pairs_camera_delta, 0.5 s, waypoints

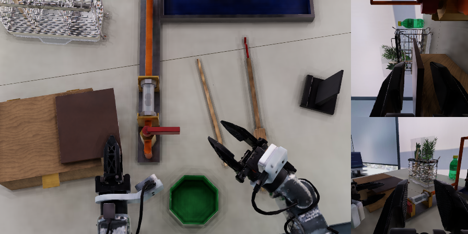R 74 29 808, -77 -64 -6, 61 -75 26, 32. L -113 51 883, -4 -95 32, 1 32 95, 31. Camera 930, 0 -32 -95

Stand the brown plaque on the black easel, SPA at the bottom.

R: position x=+0 y=+0 z=+0 rotation rx=+0.0 ry=+0.1 rz=+0.0 grip=+1 | L: position x=+1 y=+0 z=+1 rotation rx=-0.2 ry=+0.0 rz=-0.2 grip=-31
